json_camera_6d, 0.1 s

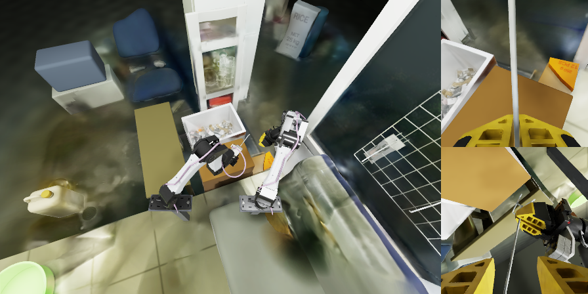R 247 -29 1096, -71 45 54, -24 57 -79, 33. L 98 37 1170, 52 -36 78, 75 63 -20, 3. Camera 1264, 1 -49 -87
{"right": {"position": [0.247, -0.029, 1.096], "rotation": [0.667, 0.685, 0.293, -0.240, 0.570, -0.786], "gripper": 0.033}, "left": {"position": [0.098, 0.037, 1.170], "rotation": [0.417, -0.686, -0.596, 0.748, 0.632, -0.203], "gripper": 0.003}}

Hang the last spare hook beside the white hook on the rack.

{"right": {"position": [0.196, -0.023, 1.120], "rotation": [0.457, 0.857, 0.240, -0.244, 0.380, -0.892], "gripper": 0.034}, "left": {"position": [0.099, 0.036, 1.168], "rotation": [0.417, -0.684, -0.599, 0.748, 0.633, -0.202], "gripper": 0.000}}
